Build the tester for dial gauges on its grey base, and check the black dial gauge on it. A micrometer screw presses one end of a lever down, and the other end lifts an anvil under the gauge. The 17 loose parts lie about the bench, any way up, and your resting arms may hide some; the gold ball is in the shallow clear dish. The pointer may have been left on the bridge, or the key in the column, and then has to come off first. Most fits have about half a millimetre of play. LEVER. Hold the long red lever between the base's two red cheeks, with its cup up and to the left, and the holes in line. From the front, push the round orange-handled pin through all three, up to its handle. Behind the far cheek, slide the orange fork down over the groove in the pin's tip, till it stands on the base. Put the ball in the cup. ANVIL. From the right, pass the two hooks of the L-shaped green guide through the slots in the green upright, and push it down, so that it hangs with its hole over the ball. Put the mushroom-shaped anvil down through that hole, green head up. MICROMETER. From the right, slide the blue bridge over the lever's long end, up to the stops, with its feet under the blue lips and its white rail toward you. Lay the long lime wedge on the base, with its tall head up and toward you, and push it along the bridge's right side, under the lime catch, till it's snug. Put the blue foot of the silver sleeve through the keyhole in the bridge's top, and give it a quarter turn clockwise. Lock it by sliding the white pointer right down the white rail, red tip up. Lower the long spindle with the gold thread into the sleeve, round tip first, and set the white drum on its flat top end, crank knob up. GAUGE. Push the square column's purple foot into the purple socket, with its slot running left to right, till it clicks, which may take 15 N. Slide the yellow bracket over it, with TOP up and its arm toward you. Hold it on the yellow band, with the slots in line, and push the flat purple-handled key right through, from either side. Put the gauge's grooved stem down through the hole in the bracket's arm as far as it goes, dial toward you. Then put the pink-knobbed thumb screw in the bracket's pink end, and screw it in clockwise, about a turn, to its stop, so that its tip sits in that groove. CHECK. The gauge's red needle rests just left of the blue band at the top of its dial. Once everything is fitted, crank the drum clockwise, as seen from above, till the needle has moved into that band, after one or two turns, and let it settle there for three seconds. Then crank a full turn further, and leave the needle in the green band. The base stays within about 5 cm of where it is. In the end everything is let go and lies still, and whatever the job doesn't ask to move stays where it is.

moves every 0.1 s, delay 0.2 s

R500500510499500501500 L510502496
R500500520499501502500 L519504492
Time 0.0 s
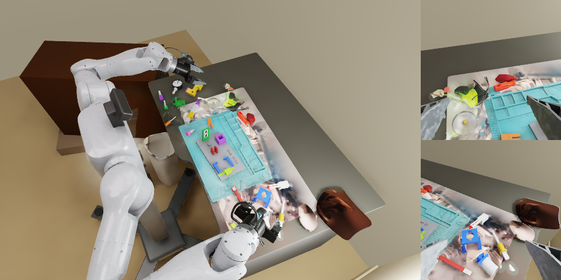C555 R542709321555556562576499435082e435677252 L491711482581557512516500401082e364691471

R499499533498500502500 L523503489500500503500
R498500538497500503500 L523502489500499504500e529484517
R498499534 L518499495502499504500e527510508
R498498534498500502500 L507493493498499505500
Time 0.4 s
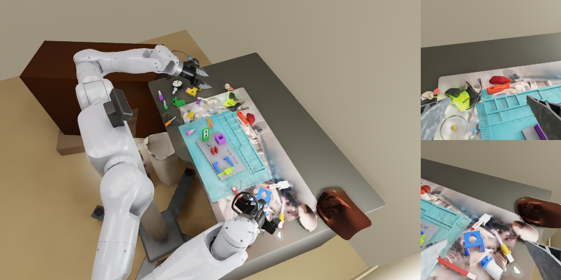C555 R543709328555559559574500432082e439677252 L498713478580559512516498401082e369684476

R499499536497501503500 L493490498497498508500
R497499542497499503500 L487489502497497509500
R494498537494501506500 L483491502496496512500e507484506
R491497533491504510500 L479490503496496515500e508477507
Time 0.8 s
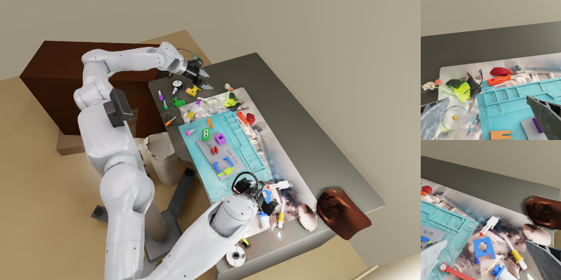C555 R543709341554563556572501430082e450676253 L498713477572569513519498402082e376685478

R490493523490504511500 L476487507497495516500
R490492512490503511500 L477485507496495515500
R493492503490505511500 L474486508496495516500
R493493502490506511500 L469486508496491518500e505457502
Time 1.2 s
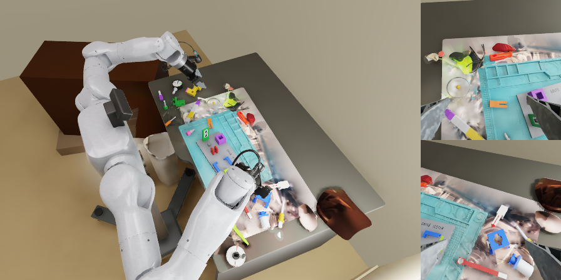C555 R539709351545577545566505425082e466671258 L489712476555583510525495403082e379677481

R497494503494503506500 L475487509497495515500e501456499
R497494504494502506500 L472485509497493516500e502444496
R497497501496502505500 L476487510497496514500e497432490
R498495503495502505500 L472485512496495516500e499396475
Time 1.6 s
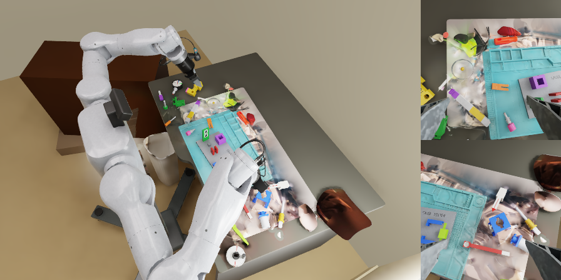C555 R536708351535588532560505420082e475666262 L483710476542590509530495405082e381666481

R497497500495503505500 L471485514497495514500e498394469
R498495502495503504500 L464482523498492515500e498384456
R497497501495503505500 L458480532499488515500e498384446
R498497501496502505500 L457478539501486513500e499394441
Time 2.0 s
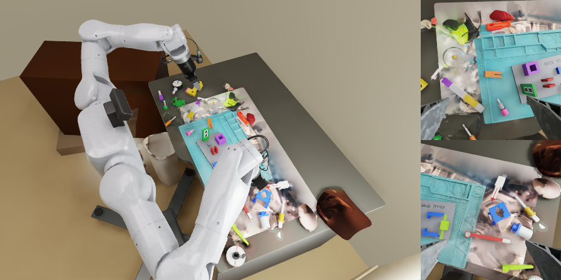C555 R534707351529592525556505417082e480663266 L482711470532595502526493404082e385651479

R498497501497502504500 L460477540502486510500e500413442
R498498501497502503500 L470479533503489506500e503440452
R500496501498501502500 L485488519504494504500
R500492500497502502500 L496497504
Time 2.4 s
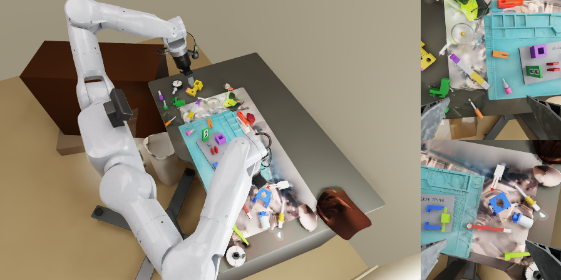C555 R533707351522596519553505415082e483658269 L472707477518598501535495407082e387623466

R499492499496503503500 L499499501
R500490497494504503500
R501489496493504503500e478421539 Le506490489
R502492495494502501500 Le508487487
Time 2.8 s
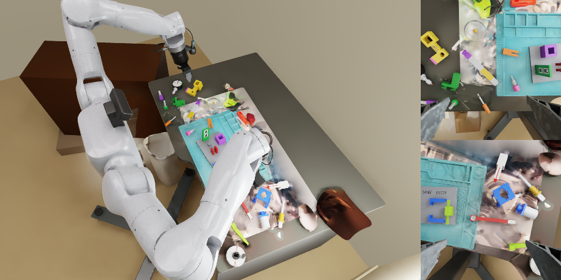C555 R530708352515598516550507414082e481642274 L470705479515599504538498408082e388616460

R504494493495501498500 L498499503
R502498498e497492505
Re498495504
hold
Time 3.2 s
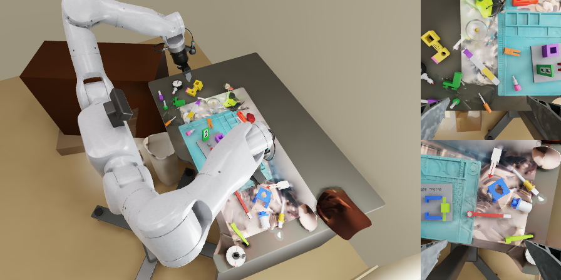C555 R530705351513599510548503412082e477624283 L469705480515599504539498408082e390614457

hold
hold
hold
hold
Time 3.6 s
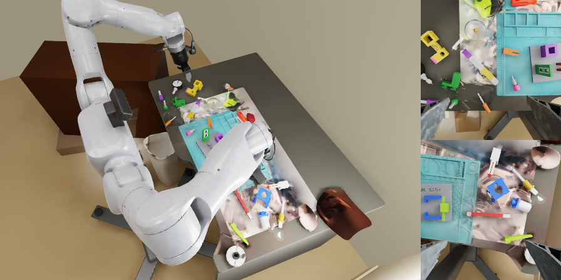C555 R530705351513599509548502412082e476623283 L469705479515599504539498408082e390614457

hold
R501510498501495500465
R503521496503490499465
R500528497505485500462
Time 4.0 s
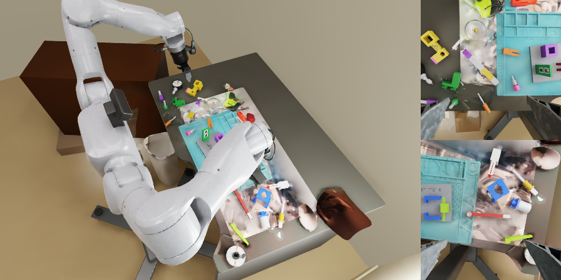C555 R531705351514599510549501413076e476625282 L469705479515599504539498408082e390613457

R498528498506483501480e503522484
R498528498507482501491e497507492
R500527493504482499500
R500527493504482499500
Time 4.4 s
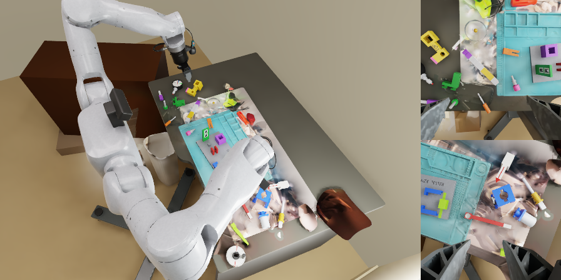C555 R533715350514597519566505425033e479636275 L469705479515599504539498408082e390613457

R498529496506482501500e503527487
R499528496506483501500
R500528494505483500500
R500528494505483500500
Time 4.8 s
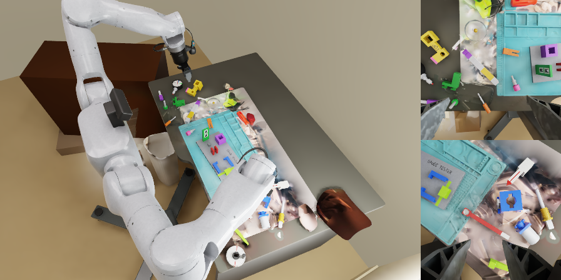C555 R534725348510595529585507447033e479642271 L469705479515599504539498408082e390613457

R501528493505483500500e506495508
R501528493504483499500e509495510
R502528490502482498500
R501528492504482499500
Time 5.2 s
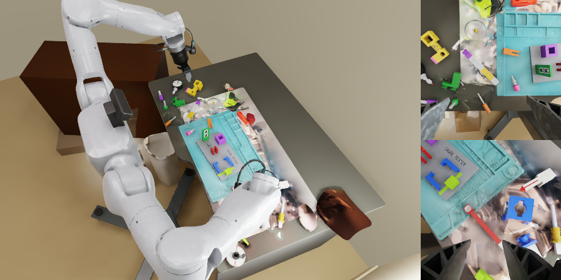C555 R535734347504592539596508472033e481645272 L469705479515599504539498408082e390613457

R501529492504483500500
R501529493503483499500
R501529493503483499500
R500528493504482499500
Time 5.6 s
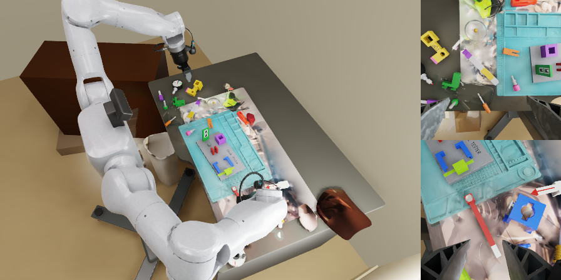C555 R536745344496589545600505498033e486646275 L469705479515599504539498408082e390613457

R501529492504482499500
R501529492503483500500
R500527493502486500500
R500521495501489499500
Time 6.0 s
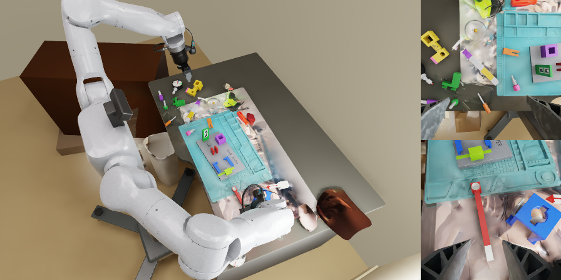C555 R537754342487586549597501525033e493651281 L469705479515599504539498408082e390613457

R499517498501493500500
R499514500501496500500
R498512500
R498509500500498500500
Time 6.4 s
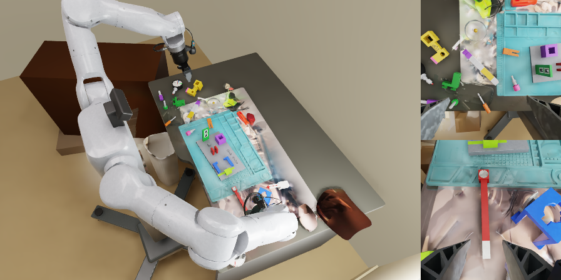C555 R537761341481585549592499538033e497655286 L469705480515599504539498408082e390613457

R499507501
R499507501500498500500
R499507501
R499507501500498500500
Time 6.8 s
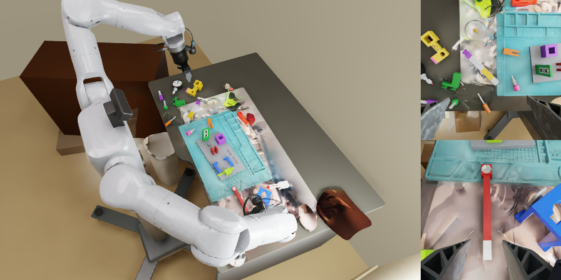C555 R537765341480585548591499540033e499656288 L469705480515599504539498408082e390613457

R499506501
R500504501
R500502501
hold
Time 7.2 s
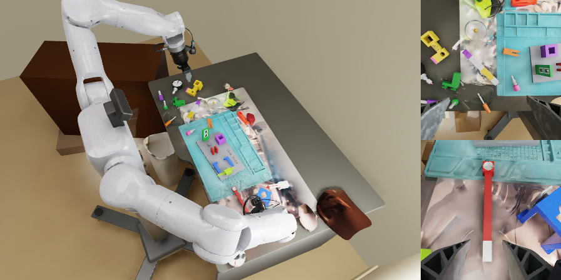C555 R537767341479585548591498542033e500658289 L469705480515599504539498408082e390613457

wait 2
R498508505
R496516509501500501500
R493521511
R493523510
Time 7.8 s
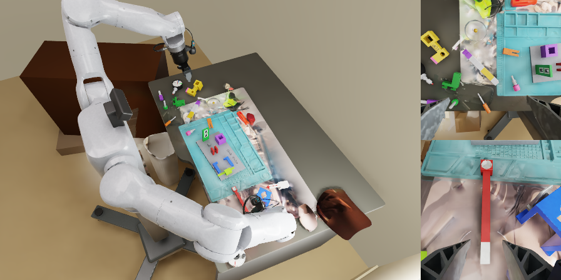C555 R537769342479585549591498542033e501659290 L469705480515599504539498408082e390613457

R493517508
R495511505
R498505503500499500467
R499502501500500500467
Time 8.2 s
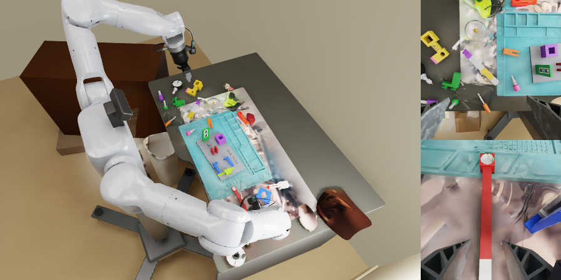C555 R535776346478585549591499542033e503663294 L469705480515599504539498408082e390613457

R500500500500500500481
R500500500500500500489
R500500500500500500489
R500500500500500500489
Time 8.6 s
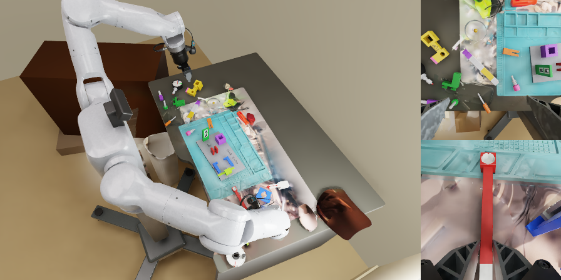C555 R535777347478584549590499543012e503663295 L469705480515599504539498408082e390613457

R500498500
R500496500
R500489500
R500483500
R501479500
R501479500
R501487500
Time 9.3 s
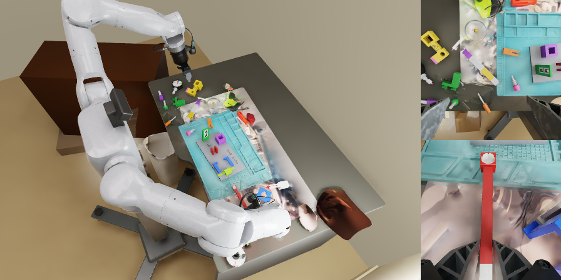C555 R534772347478584549590499543012e502661293 L469705480515599504539498408082e390613457

R501495500
hold
hold
hold
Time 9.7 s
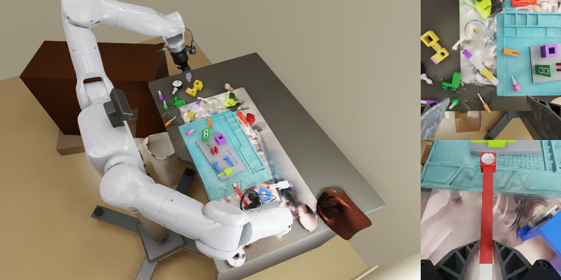C555 R535768347478584549590498543012e501658291 L469705480515599504539498408082e390614457

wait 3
L496508498501506500471
L491516496502512501471
L490518491501516502464
L492516491501518502478e493510509
L492515492502518502488e495507506
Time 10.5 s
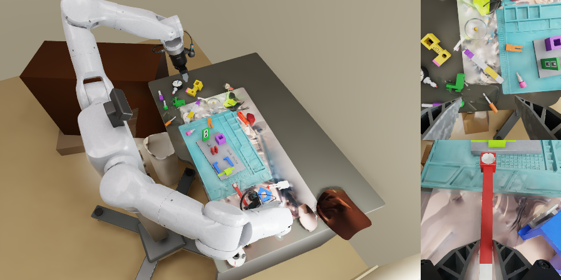C555 R535768347478584549590498543012e501658291 L467709480514599506528502404052e387617460

L490516494502518502500
L491515493502518502500
L492515492501518502500e497504503
L492514492502518502500e502495496
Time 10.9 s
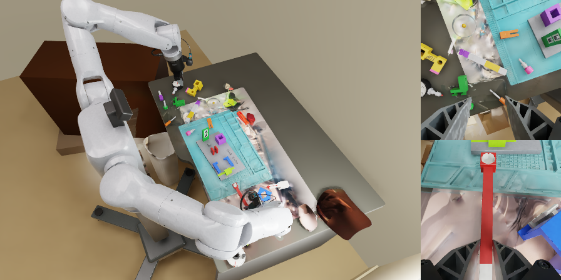C555 R535768347478584549590498543012e501658291 L463715479512599507502507400035e385621464

L489515496503518503500
L490515495503518503500
L491515494503518503500e510487490
L490516494503518503500e513484487
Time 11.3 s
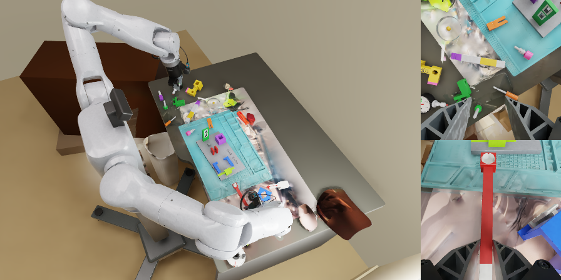C555 R535768347478584549590498543012e501658291 L460720477512599508475510404035e385621464

L487517497504518504500
L487518495502518504500
L488518494502518504500
L488518494503518504500
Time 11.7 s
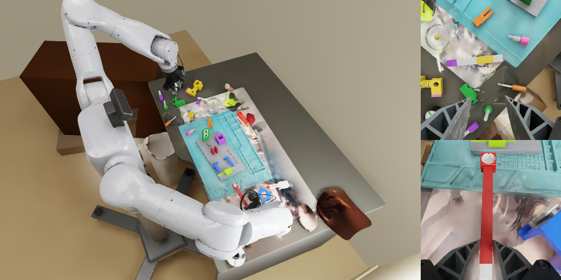C555 R535768347478584549590498543012e501658291 L458726476512599510450515415035e387617461

L488518493503518504500
L488518494502518504500
L488518494502518504500
L488518494502518504500
